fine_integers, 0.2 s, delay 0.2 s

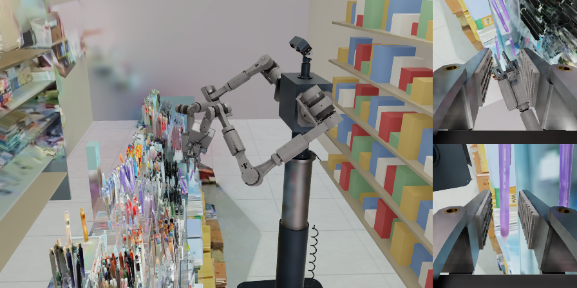R 474 -189 30, 0 0 -100, 98 -17 0, 25. L 470 83 233, 17 -64 -75, 91 -19 37, 26. Camera 556 1836 912, -10 -93 -34, -99 10 0
47438,-18873,3050,24016,20173,12,2466,46999,8331,23287,19933,14170,-3295,2563

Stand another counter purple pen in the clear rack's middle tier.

47374,-18881,2564,23958,20137,-114,2614,47005,8331,23281,19930,14171,-3294,2694
